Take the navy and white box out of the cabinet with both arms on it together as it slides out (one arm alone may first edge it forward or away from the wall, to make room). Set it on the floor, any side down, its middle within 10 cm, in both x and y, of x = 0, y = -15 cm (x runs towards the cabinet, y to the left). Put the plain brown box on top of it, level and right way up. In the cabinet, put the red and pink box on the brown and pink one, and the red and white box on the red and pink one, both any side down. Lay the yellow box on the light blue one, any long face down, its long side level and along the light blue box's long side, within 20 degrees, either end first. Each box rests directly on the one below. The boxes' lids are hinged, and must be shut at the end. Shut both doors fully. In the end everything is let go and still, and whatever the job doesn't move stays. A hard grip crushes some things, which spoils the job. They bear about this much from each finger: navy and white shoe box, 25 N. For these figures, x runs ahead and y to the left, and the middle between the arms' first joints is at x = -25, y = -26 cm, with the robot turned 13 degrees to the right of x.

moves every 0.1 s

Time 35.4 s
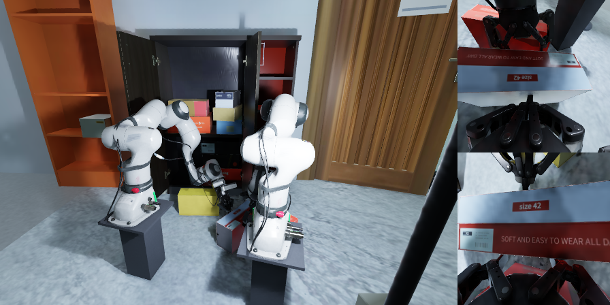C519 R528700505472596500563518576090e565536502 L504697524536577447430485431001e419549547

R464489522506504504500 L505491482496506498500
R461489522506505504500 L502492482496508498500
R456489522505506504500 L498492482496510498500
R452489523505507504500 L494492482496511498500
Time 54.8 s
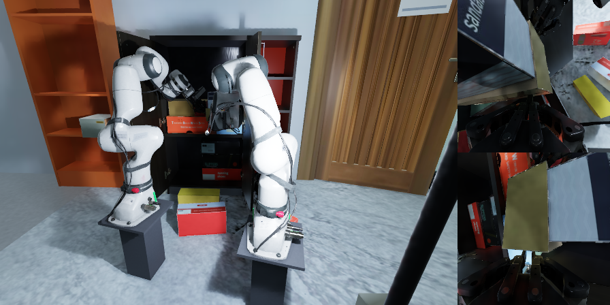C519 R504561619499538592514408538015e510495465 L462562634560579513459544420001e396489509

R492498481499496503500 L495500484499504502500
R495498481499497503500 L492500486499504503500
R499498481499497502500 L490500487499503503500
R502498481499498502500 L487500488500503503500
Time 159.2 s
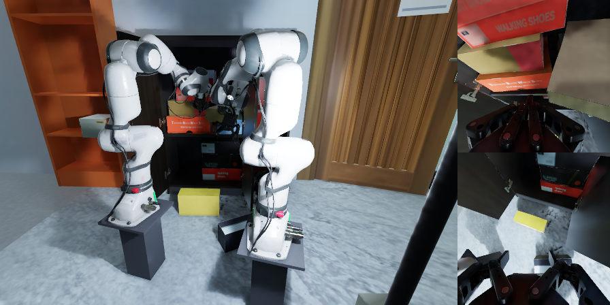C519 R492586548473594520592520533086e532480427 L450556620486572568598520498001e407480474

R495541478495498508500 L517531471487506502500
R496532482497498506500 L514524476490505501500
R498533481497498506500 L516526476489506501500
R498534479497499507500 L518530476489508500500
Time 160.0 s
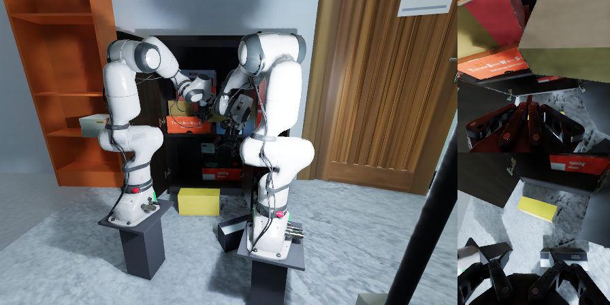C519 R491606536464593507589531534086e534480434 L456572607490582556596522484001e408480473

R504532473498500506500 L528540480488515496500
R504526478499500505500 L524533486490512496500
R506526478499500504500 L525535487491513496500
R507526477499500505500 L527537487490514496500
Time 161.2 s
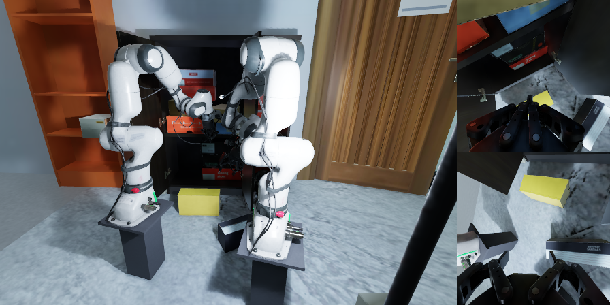C519 R496627519453588496583546532086e536481445 L471601592509593536586511450001e407482486

R516529480499502505500 L528542483490514495500
R514524484499502504500 L525534486491511496500
R516525485499502504500 L526536486491511495500
R518526486499502505500 L528537485490511495500
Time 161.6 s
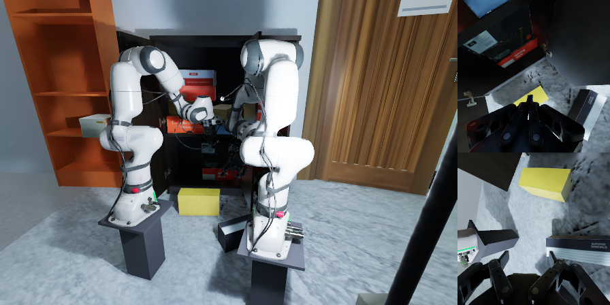C519 R498633515449586493581550531086e537482451 L475611587514595528580506441001e407483493

R520528484499502506500 L530540482489513495500
R517523486499502505500 L527533486491510495500
R518524486499502506500 L529534486491510495500
R518524487499503507500 L531536486491510494500
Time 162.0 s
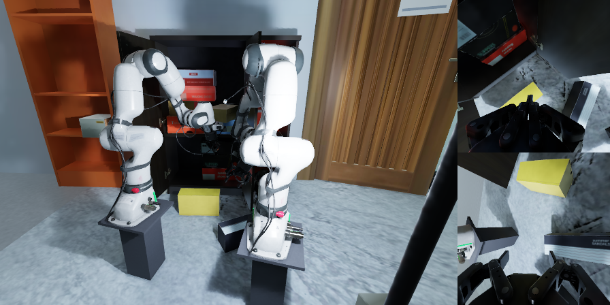C519 R503640512445583491578555529086e540485458 L479621582517597519575500433001e407486500

R520525488499503508500 L534540484490512494500
R516520492500503507500 L530532488491509495500
R517523493500503507500 L531535487491509494500
R517525494500504507500 L531536486490510494500
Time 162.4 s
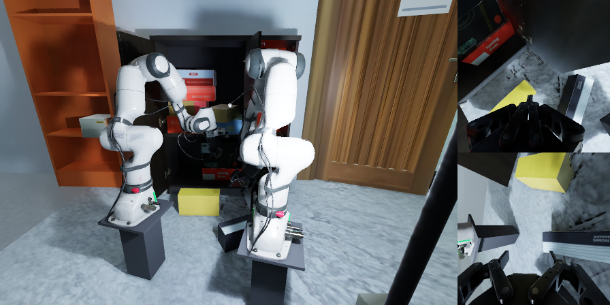C519 R508646509440580490575560528086e544488465 L483630577521597511569494428001e407490509

R519528492500504508500 L532541483490511494500
R516523493501504506500 L528533487491509494500
R517526493501504506500 L529536485492509494500
R517528492501505506500 L529537484492510494500
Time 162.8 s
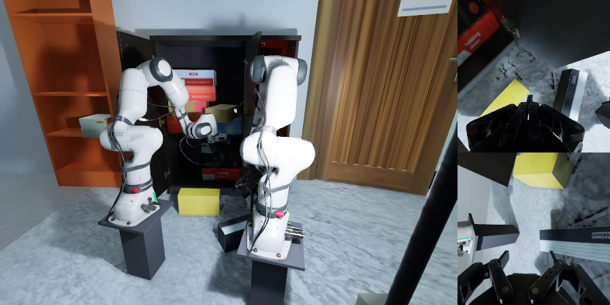C519 R513653507436576490572565526086e549493473 L488639571524597502562487423001e408495517

R519530491502505507500 L530542480491511494500
R516525493502505506500 L527534485493509495500
R518527492502505506500e516523525 L527537485493509495500
R519529491502505505500e518526525 L526539484493510495500
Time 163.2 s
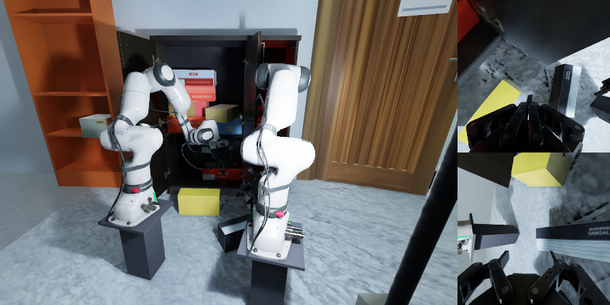C519 R518660505431572491568569525086e555500480 L493648565526596494555480419001e409502525

R519531490503505505500 L525542483493511495500
R516527491502505504500 L522537487494509495500
R514525492502505504500 L520536489495508496500
R513522493503505503500 L517533491496507496500
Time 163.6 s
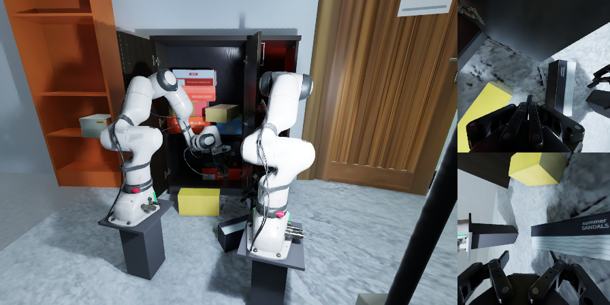C519 R522668502427568493565572524086e560507486 L496656560529595486548473417001e410509531

R512519494503505502500 L516530491497507497500
R511516494503505502500 L515527492498507497500
R510513494503505501500 L514524493498506497500
R509511495503504501500 L512521495498506498500
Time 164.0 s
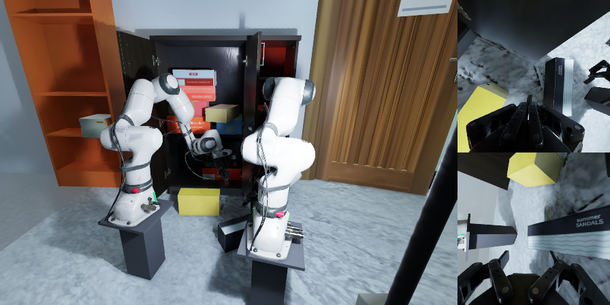C519 R525673501425566496564573523086e565512489 L499661557530594482544470415001e411513534

R508510495502504501500 L511520497499505498500
R507509495502504501500 L510519497499505498500
R507509494502504500500 L509519496499505498500
R508509494502503500500 L509519496499505498500
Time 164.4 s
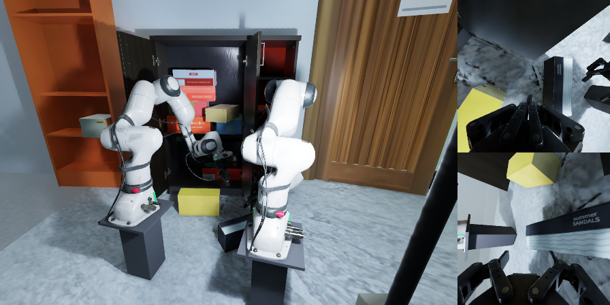C519 R526675501424565497563574523086e567515490 L500664555530593481542469415001e411516536

R506506494502503500500 L509518497499504499500
R505504495502503499500 L508515499499504499500
R504502495502503499500 L508513500500503499500
R504501496502503499500 L507512501500503499500
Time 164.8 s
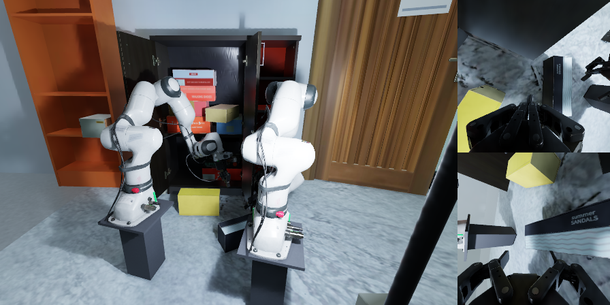C519 R527676501424565497562575523086e568516491 L500665555530593480541468414001e412517537

R504500496502503499500 L506511500
R504500496502503499500 L506511500
R503500494 L505510500
R501500493 L505508500
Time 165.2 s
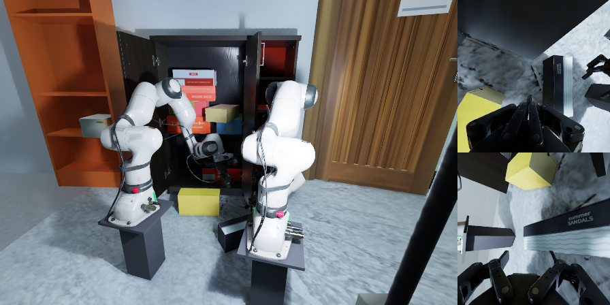C519 R528677501424565500563574523086e568516491 L501667555530593479539468413001e413519537

R499499493 L503505500
R498498496
R499498498
R500498500 L499497501
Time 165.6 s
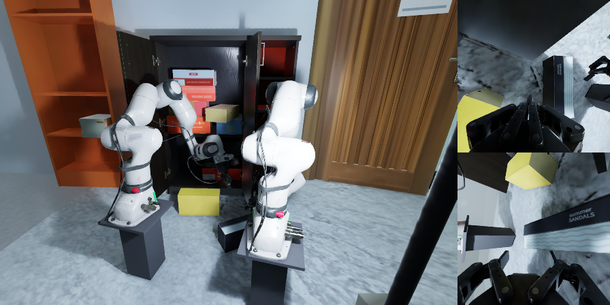C519 R527677499424565500563574522086e568516491 L502668555531593479538468413001e413520538

R500498501 L498497500
R500498501 L498497500
R500498501 L498497499
R500498501 L498497499
R500498501 L498497499
R500498501 L498497499
R500498501 L498497499
R500498501 L498497499
L498498499
L498498498
L498499497
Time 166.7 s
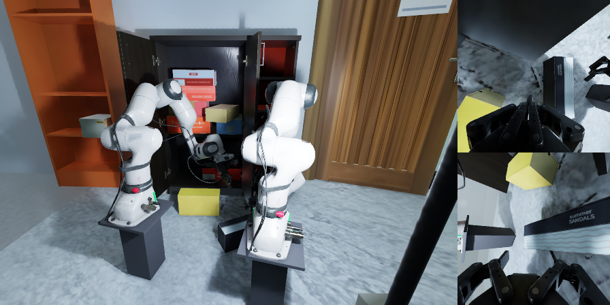C519 R527676500424565500564574523086e568516491 L502668556531593479538468413001e413520538

L498499497
L498500497
L499500499
hold
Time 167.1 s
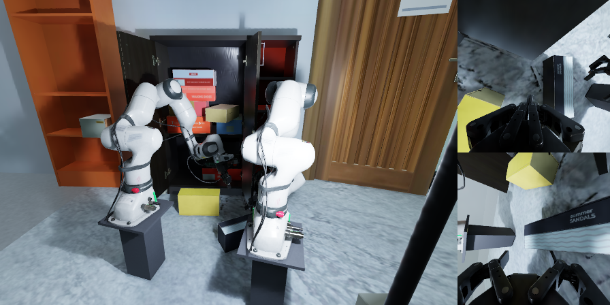C519 R527676500424565500563574523086e568515490 L502668555530593479538468413001e413520538

hold
hold
R508512497500502501500 L504512492498503499500
R515523494502503503500 L508524484497506497500
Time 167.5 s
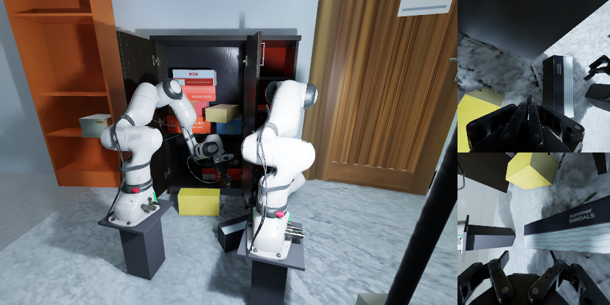C519 R528676499424565501564574522086e568516491 L502668554530593479538468413001e413520538

R514524493502503504500 L508525484497506497500
R514530493503504505500 L512532482496507497500
R512535495504504507500 L515535483496507496500
R512538497504504507500 L519537485497507496500
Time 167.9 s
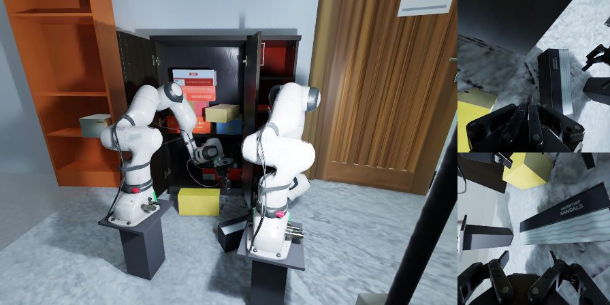C519 R533681496424565503564574521086e573520491 L502674548530591473531464412001e414525540

R511540498505504508500 L521539487497507495500
R510540498505504508500 L522541487498507496500
R509540498505504507500 L522542488498507496500
R507540498505504507500 L521544488499507496500
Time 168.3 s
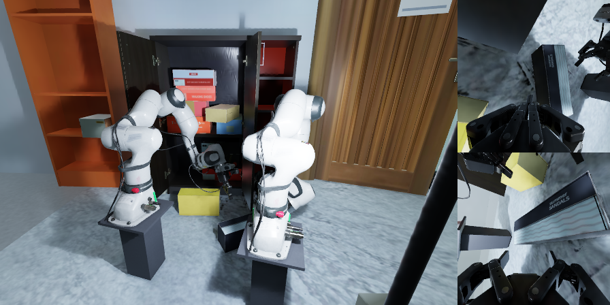C519 R536689494421561508561576521086e579530493 L505682542531589468525459412001e416533544

R506540498505504507500 L521545488499508496500
R503540499505503507500 L520547487500508496500
R502541499505503507500 L520548486500507496500
R498541499505503506500 L520550485500507497500
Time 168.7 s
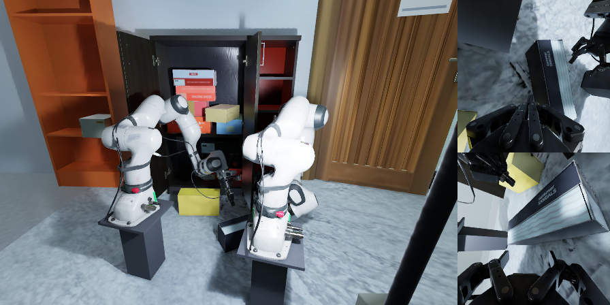C519 R538697494419558511559578521086e585540494 L508691537531588463518457412001e419542545

R495541499505503506500 L520551485500507497500
R490539499505503506500 L520550486500506498500
R487537500505502506500 L519550486501506498500
R483534502505502505500 L517547488501505499500
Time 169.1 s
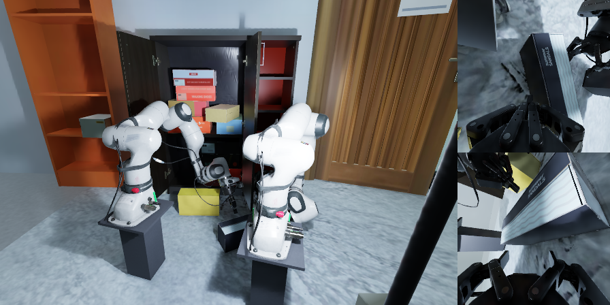C519 R537705492418556514557579521086e587549494 L513700532531586460513455412001e424552546

R481532504504502505500 L515545489501504499500
R483525505504502504500 L512535494502503499500
R483522505504502504500 L510533495502503499500
R483520505504502503500 L509531495502502499500
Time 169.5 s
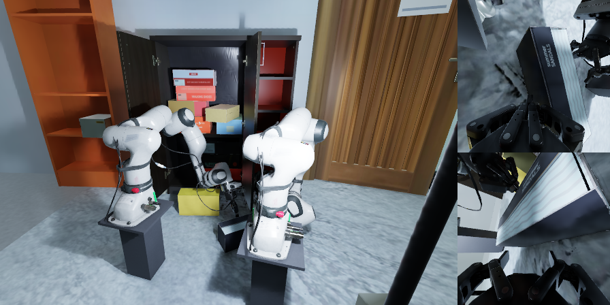C519 R534709493417554515556580521086e587555495 L515707529531586459512454412001e427559545

R485518504503501503500 L507528496502502500500
R488516503503501502500 L506524497502502500500
R491515501503501502500 L504521498502502500500
R492514502503501501500 L504518498502502500500
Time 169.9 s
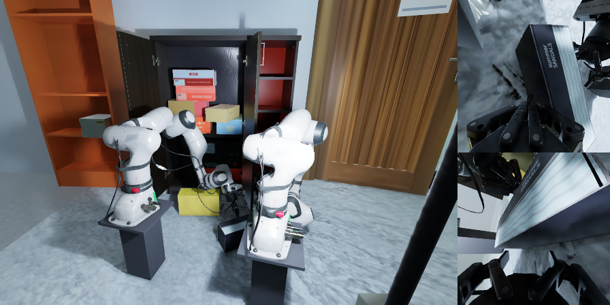C519 R532710494417553515555580522086e587557495 L517709528531586459511454412001e428561545

R491513504503501501500 L503517496502502500500
R490513506503501501500 L504517494502502500500
R490513507 L505517492
R490512508502501502500 L505516490
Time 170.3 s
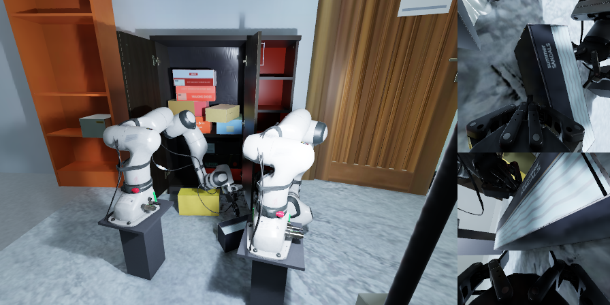C519 R531710496417553516556580522086e587557495 L517709527531586459511454412001e429561544

R490512508502501502500 L505516489
R490512508502501502500 L505516488
R490511507502501502500 L503515489
R491512505e508517495 L502515491e503515498
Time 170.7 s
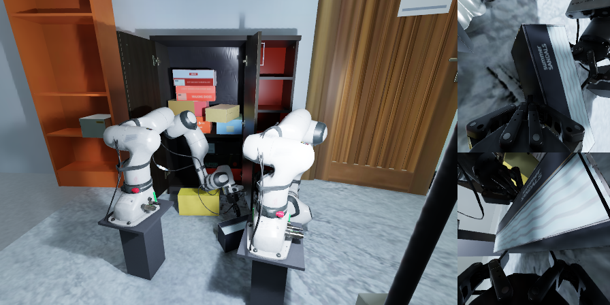C519 R530710498417553517555580523086e587557495 L519710525531586459509454412001e430561544

R492512502e508517495 L500514493e501514499
R493512501 L500514494
R493511501501502502500 L500514494
R493511501501502503500 L500514494
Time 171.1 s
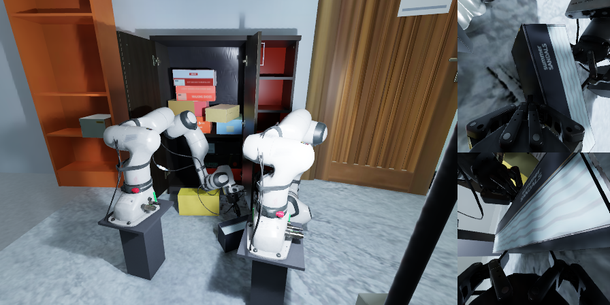C519 R530711498417553516556580523086e587557495 L519710525530586460510455411001e430562544

R493510502501502502500 L500514494
R495508502 L501513494
R497505503 L502510494
R498502504 L503506495
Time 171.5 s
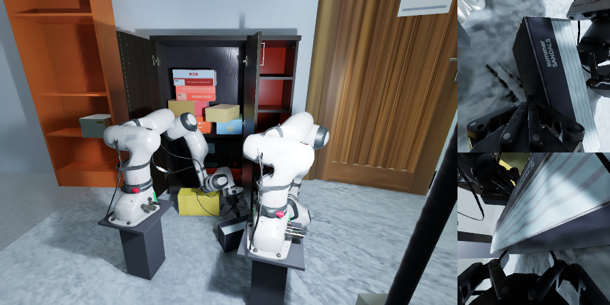C519 R529714497417552518555581521086e589561494 L518713525530587460510456411001e430564544

R499500505 L503503496
R499499505 L503501496
R499499504 L503500496
R499499504 L503499495
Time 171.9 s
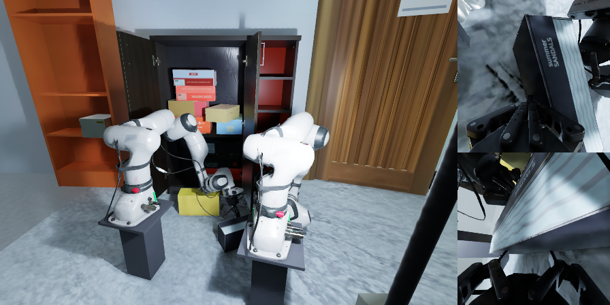C519 R529714498417552518555580523086e589561494 L518714525530587461510456411001e430565544

R499499504 L503499495
R499499504 L503499495
R499499504 L503499495
R499499504 L503499495
R499499504 L502499495
R499499504 L502499495
R497497511501501502500 L505498488497501499500
R495495518502502503500 L507497480496501499500
R493491523503503504500 L509495476495502499500
R492488528504504505500 L511493471494502498500
R488488527503504505500 L506493471494501499500
R485488526503503505500 L501493470494501499500
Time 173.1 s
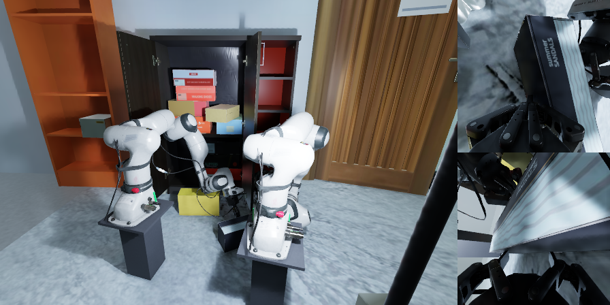C519 R529714498416552518555580523086e589561494 L518714525531587461510456411000e430565544

R480488526503503505500 L496493469494501500500
R476488525503502505500 L491493468494501500500
R471488525503501505500 L485493467494500501500
R467487524503501505500 L480492466494500501500
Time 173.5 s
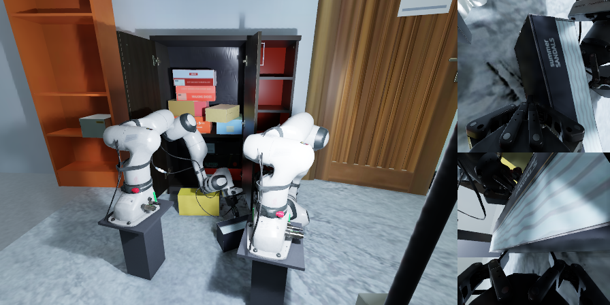C519 R526714498416552518554580524086e589562494 L516714525531586460512455411000e429565544

R462487523503500505500 L476492465495500502500
R459487522504500505500 L472491464495500502500
R457486521504499505500 L469490463495501503500
R456486521504499504500 L468489463495501503500
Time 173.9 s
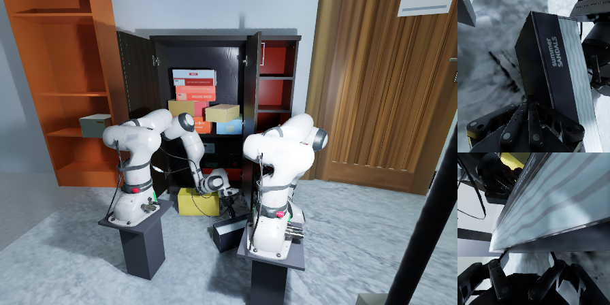C519 R520714497415551515553581525086e588563495 L510715524531586460515454412000e426564546

R455485521504499504500 L467488463495501504500
R455485521504499504500 L468487463496501504500
R455484522504500504500 L468487463496501504500
R456483522504500504500 L468487464496501504500
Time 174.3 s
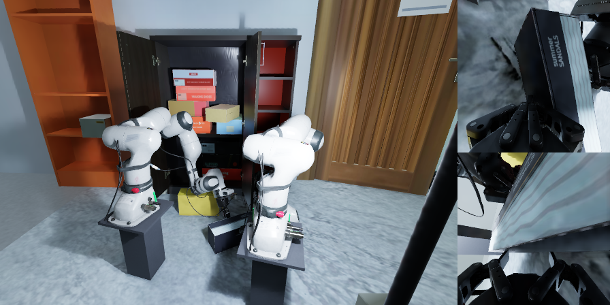C519 R513715496415551512552581527086e585564497 L502715523529587460518454413000e423562547

R456483522504500505500 L468487464495500503500
R456483523504500505500 L468487464495500503500
R456482523504500505500 L468487464495500503500e493482502
R456482524504501505500 L469487465495500503500
